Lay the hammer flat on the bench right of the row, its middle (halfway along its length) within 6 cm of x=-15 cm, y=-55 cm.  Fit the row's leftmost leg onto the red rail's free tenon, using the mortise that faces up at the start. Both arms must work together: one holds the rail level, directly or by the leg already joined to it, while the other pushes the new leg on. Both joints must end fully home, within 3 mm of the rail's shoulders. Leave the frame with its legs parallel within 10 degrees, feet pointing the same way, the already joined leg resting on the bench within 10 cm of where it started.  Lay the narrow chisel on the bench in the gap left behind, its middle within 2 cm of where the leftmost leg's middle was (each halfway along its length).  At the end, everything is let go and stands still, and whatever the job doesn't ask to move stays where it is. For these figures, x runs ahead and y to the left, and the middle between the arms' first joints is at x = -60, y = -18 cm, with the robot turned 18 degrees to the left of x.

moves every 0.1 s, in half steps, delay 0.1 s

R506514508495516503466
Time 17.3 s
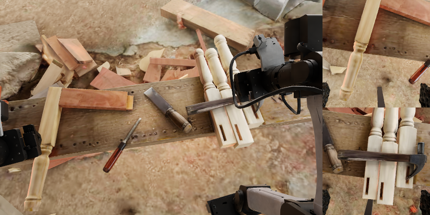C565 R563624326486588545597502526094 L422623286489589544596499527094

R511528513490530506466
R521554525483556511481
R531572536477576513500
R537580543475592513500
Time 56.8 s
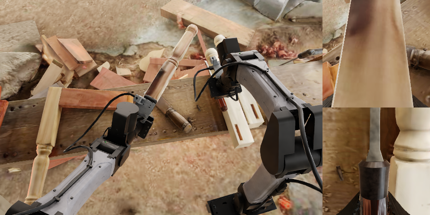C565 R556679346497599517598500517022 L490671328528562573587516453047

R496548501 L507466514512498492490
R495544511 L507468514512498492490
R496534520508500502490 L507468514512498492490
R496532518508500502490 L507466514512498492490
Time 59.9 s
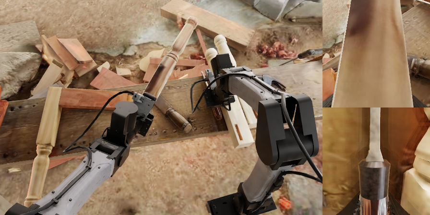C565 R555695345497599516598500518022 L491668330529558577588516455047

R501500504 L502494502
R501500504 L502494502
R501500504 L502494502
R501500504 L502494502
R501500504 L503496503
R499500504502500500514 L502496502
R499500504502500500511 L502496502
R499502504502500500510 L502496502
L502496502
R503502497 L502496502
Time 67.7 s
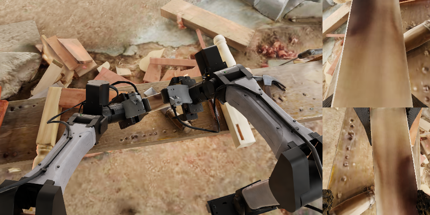C565 R512660328432574504477473594087 L490669330568560543531529410047

R490524500493500503500 L534490460490522481490
R490522498493500503500 L534490460490520481490
R490524498493500503500 L534490460490520481490
R490522498493500503500 L534490460490520481490
R490524498493500503500 L534490460490520481490
R490524498493500503500 L534490460490520481490
R490524498493500503500 L533490462490520481490
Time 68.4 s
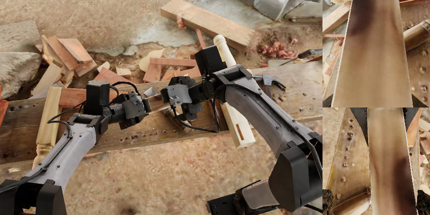C565 R512660328432573505477473594087 L490669330568560542531529409047

R491520496493498503500 L516496473490512488490
R491514496493498503500 L497504487491502494490
R491512494 L485510493490498498490
R491508494 L485510495492496500490
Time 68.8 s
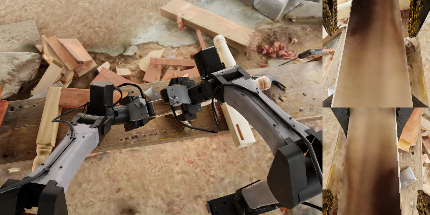C565 R511662328433574504477475594087 L497666326577554534523526406047

R491506494 L484510496492496500490
R491506494 L482512496491494502490
R491506494 L482512496491494502490
R492506492498496510460 L482512496491494502490
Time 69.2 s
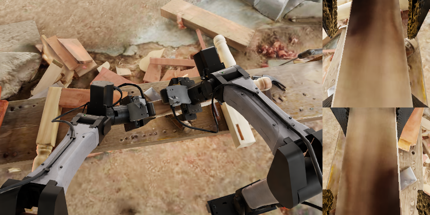C565 R511662328433574504477475594087 L497666326578554533522526406047

R492504488498496516460 L482512496491494502490
R495504487496496516460 L482510498492494500490
R494492492497498514460 L488506497492496498490
R493484494499498512460 L492500500
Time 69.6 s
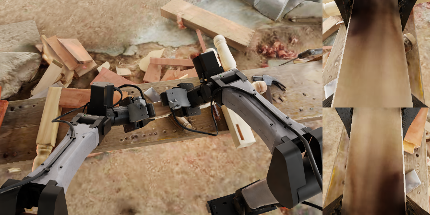C565 R511665327431572502476475594048 L496668325576556532522524406047

R495484497499498512460 L494500501
R495484497499498512460 L494500501
R495484497499498512490 L494500501
R495484497499498512490 L494500501
R495484497499498512490 L494500501
R495484497500498510490 L494500501
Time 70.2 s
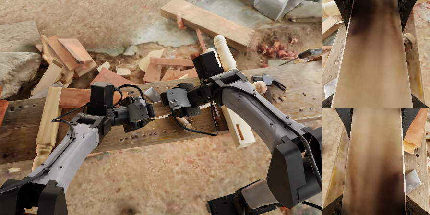C565 R511665327431572502476475594048 L496668325576556532522524406047

R495484497500498510490 L494500501
R493484496500498508490 L494500501
R493484496501498506490 L494502501
R495486497501498506490 L493502503
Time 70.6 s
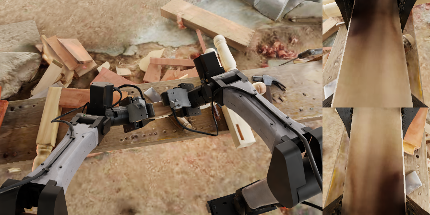C565 R511665327430571501477475594048 L496667325577555532522524405047

R495486497503498507490 L493504503
R495486497503498505490 L495504503
R495486497 L495506503498494502490
R495486497 L495506503498494502490
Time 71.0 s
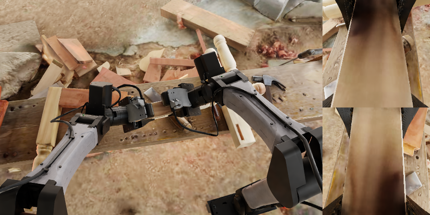C565 R511665326429570501477476594048 L496667325578554531522524405047

R497486497 L495506503498494502490
R497486497 L495506503498494502490
R496486499 L495506503498494502490
R495486497 L495506503498494502490
R497486497 L495506503498494502490
R497488497 L495506503496494501490
R497486497 L495506503496496501490
R495486497 L495506503496496501490
R495488497 L495506503496496501490
R497488497 L495506503496496501490
R496486499 L495506503496496501490
R497486497 L495506503496496501490
R497488497 L496506501496496501534
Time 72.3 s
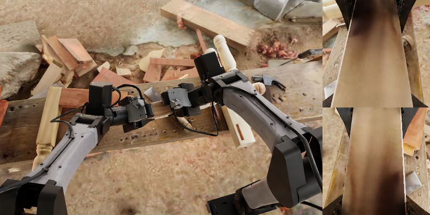C565 R511665327429570501477475594048 L496667325578554532522524405047

R497486497 L496506501496496501534
R497486497 L496506501497496503529
R497484503 L497518493500500510500
R497484505 L498524489499502514500
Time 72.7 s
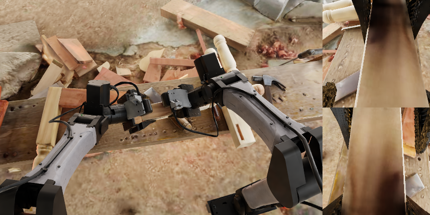C565 R510665326428569499477477594048 L496664327580550534527521406080

R499484506506500501490 L497526487501504515500
R499486506506500499490 L495528487500504516500
R499486506506500499490 L475512476500504516500
R499486506506500499490 L452498467500504516500
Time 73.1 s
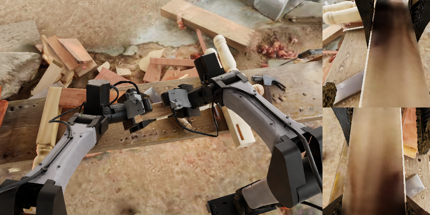C565 R510665325427569499477477595048 L496664327580549534527521406080

R500488508506506499490 L413474452498500518500
R504492509505512497490 L384458441496498520500
R508500510503524495490 L364470449486480524500
R511502513504536493490 L357488460478466526500
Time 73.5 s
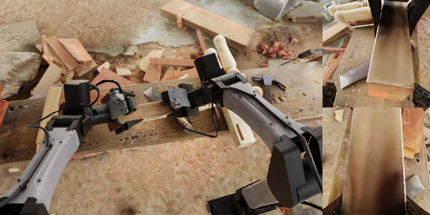C565 R509665326426567500481479596048 L482655324578548539533521408081

R513500523504552493490 L364520465465454527500
R508492537508562494490 L369548470453444528500
R501488543510570494490 L368560476446436529500
R497488549510574494490 L363558481446432531500
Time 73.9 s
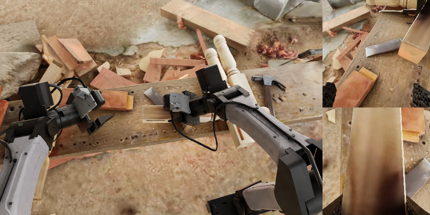C565 R511670323429570510501487599048 L461650324564554554556515419081

R494484552510580494490 L359554480446430531500
R494482556509582496490 L357550480446428531500
R491476557511586496490 L353566477442428528500
R491474557513588499490 L352584475439426527500
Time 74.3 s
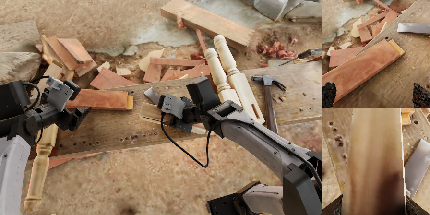C565 R509674322438575525530493595048 L440649326539565565582507443081

R489470557512590501490 L352622475435426526500
R489468557514590501490 L353646469433426524500
R487466557514592503490 L368646466437436523500
R483468558514592503490 L380630467443444524500
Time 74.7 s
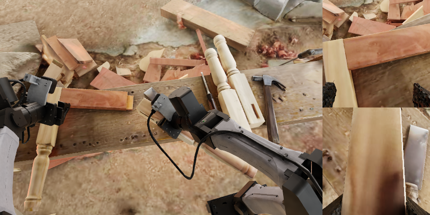C565 R505676322451578539557495582047 L420658327514578561597501477081

R478464561510602508490 L406598471453460526500
R479458565507620516490 L428574474461474526500
R483456558510608512490 L451556471468488524500
R487458548511592507490 L466546470470496522500
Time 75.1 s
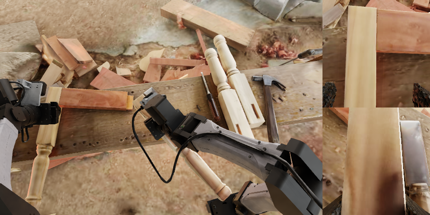C565 R497677324467580551581497558048 L409668327499586552600500501081

R497462540514578501490 L476542470471502520500
R504464536515566497490 L480542469471506518500
R509466531515550495490 L484544470471508518500
R512464529518540494490 L485546468471508518500
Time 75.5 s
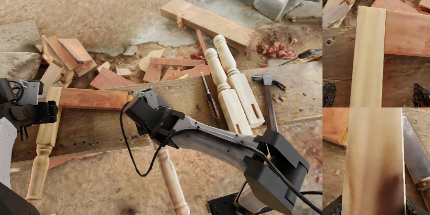C565 R493676326481581556595502530047 L407668328497586552600501504081

R514464528518528492490 L485546468471508518500
R512462527520520492490 L485546466471508518500
R510462527520514492490 L485546466471508518500
R508462528520512492490 L485546466471508518500
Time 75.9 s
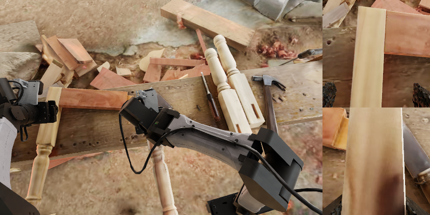C565 R493676326486581556598502521047 L407668328496586552600501504081

R508462528520512492490 L485548466469508518500
R508462528521510490490 L485548466469508518500
R506462528521510490490 L489544467472508516500
R506462528521510490490 L491534467474508517500
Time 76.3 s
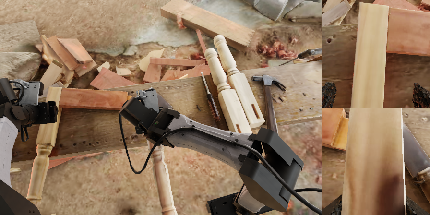C565 R494677326486581556598503520047 L407670328495586550600502505081

R506462530520510492490 L491532469476510515500
R506460530520510492490 L493532470476510515500
R504460530522510493490 L493532470476510515500
R504460530522510493490 L493532470476510515500
R504460530522510493490 L493532470476510515500
R504460530520510492490 L493532470476510515500
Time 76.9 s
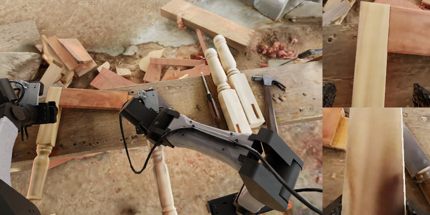C565 R494677326486582556598502520047 L407670327495587550600503505081

R504462530520510492490 L494530470477510513500
R506466528520510492490 L498526473479508510500
R511474523518508492490 L499514479486506507500
R511476523516508491490 L499506485490504506500
